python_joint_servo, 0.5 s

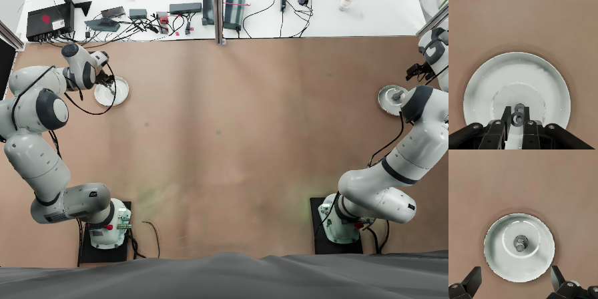R joints -29 34 -7 -85 5 119 -39, 581 -931 185, 0 0 -100, 1 -100 0, 87. L joints 12 28 -7 -115 4 153 3, 651 594 85, 17 0 -98, 0 -100 0, 18. Camera -143 -3 1309, 33 0 -95, -2 -100 -1
right.servo_j([-0.509, 0.591, -0.123, -1.489, 0.091, 2.080, -0.674])
right.gripper.move(0.087)
left.servo_j([0.214, 0.488, -0.115, -2.001, 0.069, 2.670, 0.057])
left.gripper.move(0.018)

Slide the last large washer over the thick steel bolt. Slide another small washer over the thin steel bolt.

left.servo_j([0.210, 0.480, -0.114, -2.011, 0.076, 2.671, 0.045])
left.gripper.move(0.000)
